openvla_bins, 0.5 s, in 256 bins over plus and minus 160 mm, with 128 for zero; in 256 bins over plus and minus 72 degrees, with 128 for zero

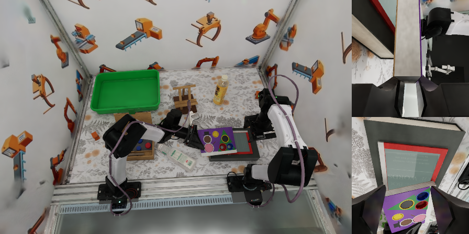R 345 79 903, 11 51 86, 12 85 -52, 70. L 125 143 918, 95 32 3, 12 -27 -96, 17. Camera 950, -2 -52 -85

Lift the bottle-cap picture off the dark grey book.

96 122 128 153 90 87 113 91 113 117 186 136 121 1
